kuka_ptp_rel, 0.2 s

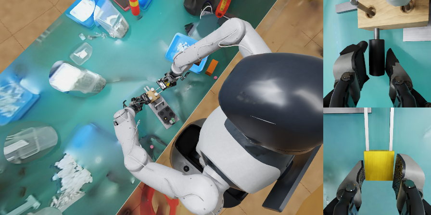R joints 7 -63 -53 -78 -12 -17 11, 430 -129 42, 10 40 -91, 97 -24 1, 39. L joints 24 -72 10 -40 84 -25 28, 496 63 26, 17 -68 -71, -88 22 -42, 22. Camera 215 203 1179, 12 -16 -98, -77 -63 1

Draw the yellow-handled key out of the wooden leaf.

R: PTP_REL {A1 -0.01, A2 2.35, A3 0.35, A4 -0.84, A5 -1.73, A6 -0.53, A7 -0.11}
R: GRIP(26.8)
L: GRIP(7.5)
